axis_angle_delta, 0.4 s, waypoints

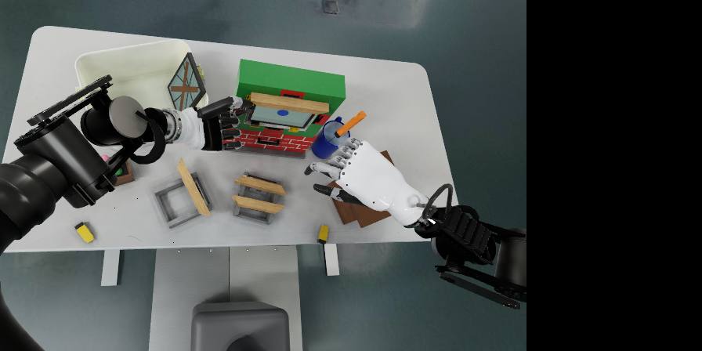R 356 -13 263, -7 74 -66, 36 64 68, 33, tips -65 120 176, -73 173 192, -67 123 143, -86 121 132, -107 126 124. L 506 93 231, 55 -82 19, 20 -9 -98, 20, tips 31 116 190, 33 174 200, 40 128 150, 61 130 141, 82 136 135. Camera 195 170 748, 31 -19 -93, 0 -98 20

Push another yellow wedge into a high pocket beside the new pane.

right position: 0.0 0.0 -0.1; rotation: -0.85 0.15 0.51 0.5; gripper: 3.8; thumb: 0.0 0.1 0.0; index: 0.0 -0.1 0.0
left position: -0.3 0.2 -0.1; rotation: 0.28 0.86 -0.42 0.7; gripper: 2.7; thumb: 0.0 0.0 0.0
